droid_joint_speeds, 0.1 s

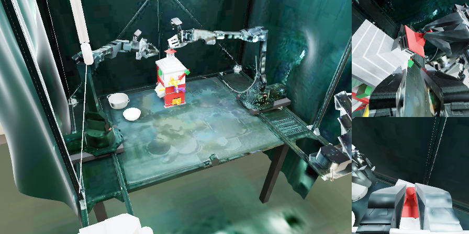R joints -13 8 -13 -53 63 68, 254 -5 363, 81 32 -50, 37 -93 0, 9. L joints 57 0 13 -79 62 41, 255 80 334, -15 -95 -26, -59 -12 80, 20. Camera -1021 484 936, 73 -30 -62, -38 -93 0

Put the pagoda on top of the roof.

[-0.24, -0.31, 0.41, 0.46, -0.81, -0.66, 1.00, 0.00, 0.00, 0.00, 0.00, 0.00, 0.00, 0.62]
